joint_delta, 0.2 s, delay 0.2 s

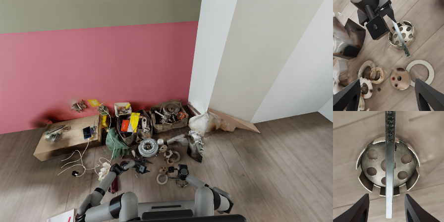R joints -10 40 -45 -119 -57 57 -84, 380 -144 118, -1 1 -100, 99 -16 -1, 38. L joints -8 64 -19 -114 4 -34 -60, 393 102 280, -1 -83 -56, -76 37 -53, 57. Camera -98 11 1354, 71 -5 -71, -7 -100 0

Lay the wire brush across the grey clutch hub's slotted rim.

done
